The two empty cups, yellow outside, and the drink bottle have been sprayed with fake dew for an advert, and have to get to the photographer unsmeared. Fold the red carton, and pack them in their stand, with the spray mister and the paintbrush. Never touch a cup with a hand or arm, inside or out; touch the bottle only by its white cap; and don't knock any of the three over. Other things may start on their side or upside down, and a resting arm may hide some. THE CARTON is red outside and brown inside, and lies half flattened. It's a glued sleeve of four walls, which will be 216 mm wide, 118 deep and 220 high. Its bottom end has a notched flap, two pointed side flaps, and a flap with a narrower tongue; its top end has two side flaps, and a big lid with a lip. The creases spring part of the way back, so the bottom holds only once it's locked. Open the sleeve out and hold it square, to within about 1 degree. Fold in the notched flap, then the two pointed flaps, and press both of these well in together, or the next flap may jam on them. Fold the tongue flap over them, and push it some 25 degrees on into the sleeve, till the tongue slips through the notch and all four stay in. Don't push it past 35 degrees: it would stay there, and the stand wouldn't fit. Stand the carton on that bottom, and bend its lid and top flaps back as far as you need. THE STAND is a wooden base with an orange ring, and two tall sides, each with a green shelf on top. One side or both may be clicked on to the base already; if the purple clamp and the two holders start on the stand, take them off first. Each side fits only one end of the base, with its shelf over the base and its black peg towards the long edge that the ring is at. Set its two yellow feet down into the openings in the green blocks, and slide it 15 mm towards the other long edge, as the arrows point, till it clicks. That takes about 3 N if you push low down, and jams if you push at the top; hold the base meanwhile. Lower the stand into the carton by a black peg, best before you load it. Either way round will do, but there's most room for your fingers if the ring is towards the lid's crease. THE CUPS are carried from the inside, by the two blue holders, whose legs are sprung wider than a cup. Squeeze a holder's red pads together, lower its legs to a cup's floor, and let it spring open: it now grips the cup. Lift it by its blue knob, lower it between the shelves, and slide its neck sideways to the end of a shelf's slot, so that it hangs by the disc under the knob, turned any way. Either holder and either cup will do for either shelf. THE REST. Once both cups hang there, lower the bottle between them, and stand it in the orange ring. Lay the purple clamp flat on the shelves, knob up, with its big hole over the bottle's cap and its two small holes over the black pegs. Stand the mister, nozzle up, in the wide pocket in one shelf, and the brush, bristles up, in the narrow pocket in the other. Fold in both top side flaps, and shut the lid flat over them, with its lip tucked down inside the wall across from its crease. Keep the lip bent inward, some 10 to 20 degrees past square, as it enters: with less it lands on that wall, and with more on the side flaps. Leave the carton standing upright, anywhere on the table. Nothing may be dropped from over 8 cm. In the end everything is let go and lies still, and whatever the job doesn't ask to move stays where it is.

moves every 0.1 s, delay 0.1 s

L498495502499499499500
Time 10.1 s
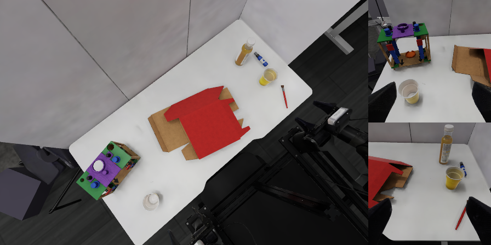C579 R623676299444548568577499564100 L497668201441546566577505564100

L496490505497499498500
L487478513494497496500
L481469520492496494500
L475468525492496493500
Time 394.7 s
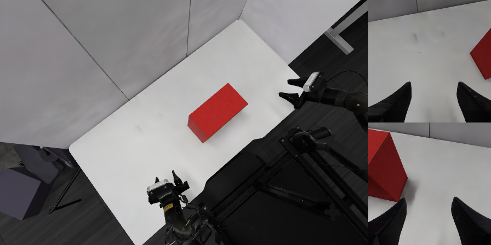C579 R601670321438564546560501580059 L483679237478573564593496537059

L493473493508497510500
L492474496508497511500
L492474497508497511500
L492474498508497511500
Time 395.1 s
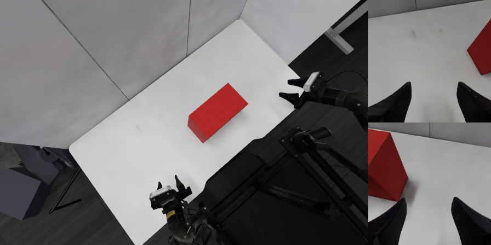C579 R601670321438564545560501580059 L486680232479573565593493537059

L492474498507497511500
L491475498507497511500
L490475499507497511500
L488474501507497512500
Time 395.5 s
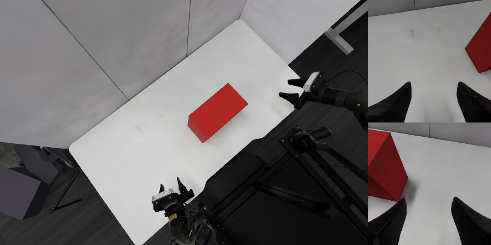C579 R601670321438564545560501580059 L487680230480572566593493537059

L487474502507496512500
L486474503506496512500
L485474503506496511500
L484474503506496512500
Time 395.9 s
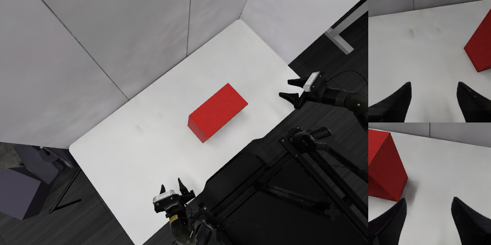C579 R601670321438564546560501580059 L488680230480572567593493536059

L484474503506496512500
L485477503506496510500
L488483502504497508500
L493490501503498505500
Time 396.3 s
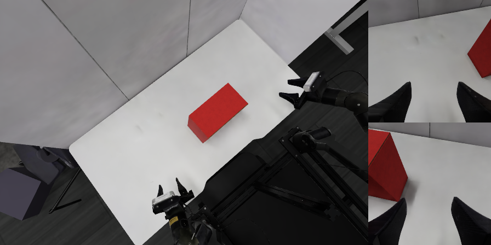C579 R601670321438564546560501580059 L486675230474568569592497538059

L496495501502499502500
L499498501
hold
hold
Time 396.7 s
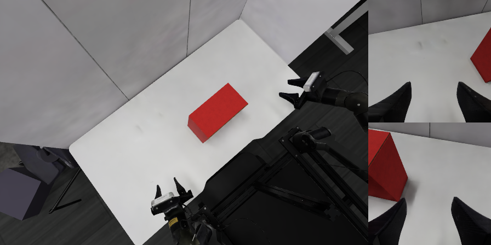C579 R601670321438564546560501580059 L484673231471565570592499539059

hold
hold
hold
hold
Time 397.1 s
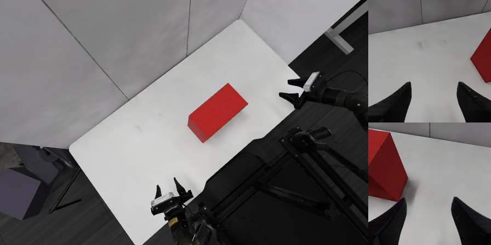C579 R601670321438564546560501580059 L484673231471565570592499539059

hold
hold
hold
hold
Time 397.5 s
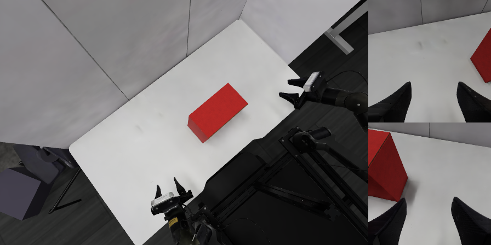C579 R601670321438564546560501580059 L484673231471565570592499539059

hold
hold
hold
hold
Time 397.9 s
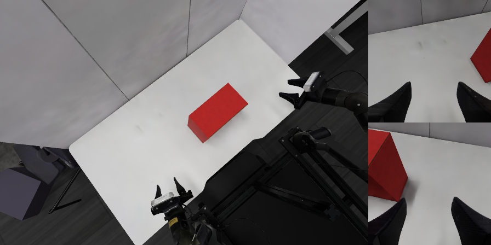C579 R601670321438564546560501580059 L484673231471565570592499539059

done
